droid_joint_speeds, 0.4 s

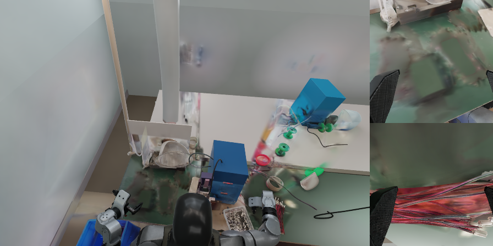R joints -33 -67 36 37 -27 0 65, 222 -414 18, -4 -30 -95, 99 -13 0, 82. L joints 22 40 71 -47 -21 71 -81, 163 269 188, 73 -36 -59, -41 -91 5, 82. Camera -101 33 1047, 66 4 -75, 9 -100 3

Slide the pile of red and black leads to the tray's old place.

[-0.03, 0.00, 0.05, 0.14, -0.09, -0.04, -0.09, 0.00, 0.00, 0.00, 0.00, 0.00, 0.00, 0.00, 0.00, 0.00]
